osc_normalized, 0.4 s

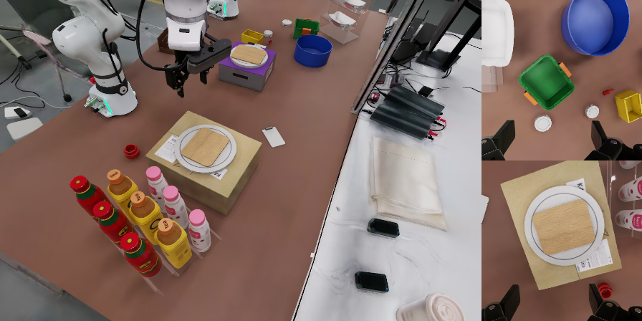R 485 -632 365, -4 4 -100, -28 -96 -2, 81. L 570 557 333, -16 -20 -97, -38 -89 25, 85. Camera 846 -1122 841, -22 55 -80, 90 44 6

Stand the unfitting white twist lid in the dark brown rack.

[-0.190, -0.072, -0.203, 0.028, 0.040, -0.124, -0.89, -0.083, 0.083, -0.194, -0.172, -0.033, -0.157, -0.99]
